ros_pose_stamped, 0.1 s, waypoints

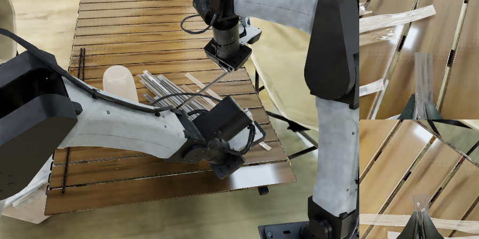R 433 -210 87, 25 -29 -92, -77 -64 0, 5. L 197 -180 18, 23 -58 -78, -93 -36 0, 7. Camera -81 2 551, 59 -10 -80, -10 -99 5
right_pose: {position: {x: 0.4328, y: -0.2099, z: 0.0874}, orientation: {x: 0.888, y: -0.416, z: 0.178, w: 0.082}}
right_gripper: {position: 0.0046}
left_pose: {position: {x: 0.1970, y: -0.1799, z: 0.0182}, orientation: {x: 0.779, y: -0.533, z: 0.272, w: 0.185}}
left_gripper: {position: 0.0072}

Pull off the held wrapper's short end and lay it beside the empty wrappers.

right_pose: {position: {x: 0.4329, y: -0.2097, z: 0.0867}, orientation: {x: 0.889, y: -0.414, z: 0.175, w: 0.085}}
right_gripper: {position: 0.0000}
left_pose: {position: {x: 0.1978, y: -0.1869, z: 0.0118}, orientation: {x: 0.782, y: -0.525, z: 0.277, w: 0.188}}
left_gripper: {position: 0.0047}
